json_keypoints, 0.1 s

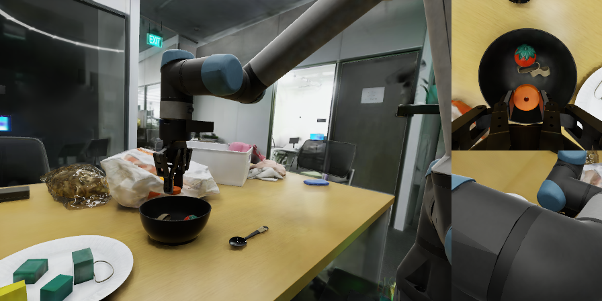R 515 162 123, 0 0 -100, -34 94 0, 33. Camera 95 492 276, 62 -77 -12, -77 -63 7
{"arm": {"points": [515.1, 162.3, 243.0, 523.8, 137.3, 122.9, 505.8, 187.5, 123.0]}}

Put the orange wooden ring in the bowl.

{"arm": {"points": [514.9, 162.9, 237.7, 517.8, 153.3, 117.7, 511.0, 172.5, 117.7]}}
